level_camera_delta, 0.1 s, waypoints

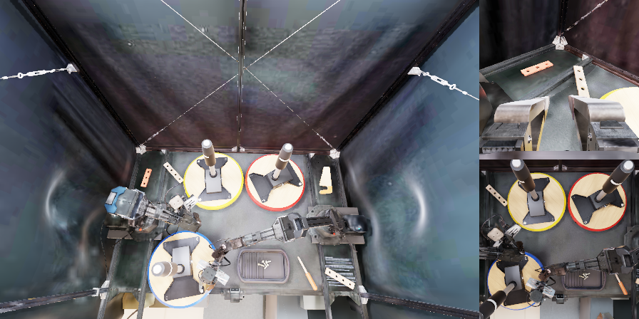R -137 1170 -86, -45 40 -79, 87 0 -50, 19. L -297 1102 322, -59 39 71, 75 -9 66, 19. Camera 1240, 2 90 43, 100 -2 0

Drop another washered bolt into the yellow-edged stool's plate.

R517470496500500501499 L532492477491501493499
